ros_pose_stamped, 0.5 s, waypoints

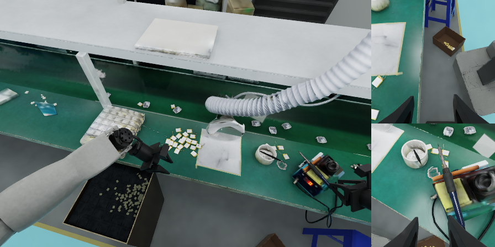R 375 -474 223, 68 19 -71, 27 -96 0, 33. L 441 121 197, -18 -72 -67, -97 25 -1, 44. Base. Camera 160 57 860, 59 0 -80, 1 -100 1
right_pose: {position: {x: 0.3753, y: -0.4743, z: 0.2234}, orientation: {x: -0.916, y: -0.126, z: -0.377, w: 0.051}}
right_gripper: {position: 0.0330}
left_pose: {position: {x: 0.4409, y: 0.1211, z: 0.1966}, orientation: {x: 0.560, y: -0.721, z: 0.253, w: 0.321}}
left_gripper: {position: 0.0435}
base: {forward: 0.0000, left: 0.0000, turn_left: 0.000}

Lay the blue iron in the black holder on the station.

right_pose: {position: {x: 0.3651, y: -0.4703, z: 0.2297}, orientation: {x: -0.915, y: -0.120, z: -0.382, w: 0.050}}
right_gripper: {position: 0.0339}
left_pose: {position: {x: 0.4409, y: 0.1209, z: 0.1968}, orientation: {x: 0.559, y: -0.721, z: 0.252, w: 0.321}}
left_gripper: {position: 0.0447}
